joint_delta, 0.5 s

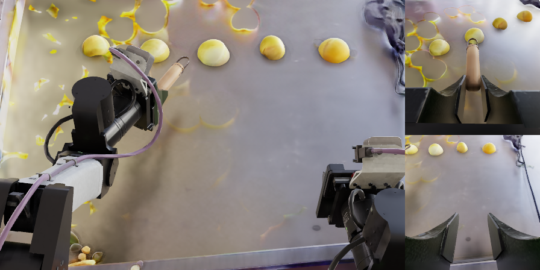R joints -5 80 32 35 -5 -1, 412 -228 149, 98 1 -22, 1 -100 0, 48. L joints -7 135 87 39 22 1, 624 65 95, 86 -50 -14, -50 -87 3, 23. Camera -1 1 852, 57 -2 -82, -1 -100 2

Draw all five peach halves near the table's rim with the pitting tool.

R500500500500500500499 L530551643379355489477
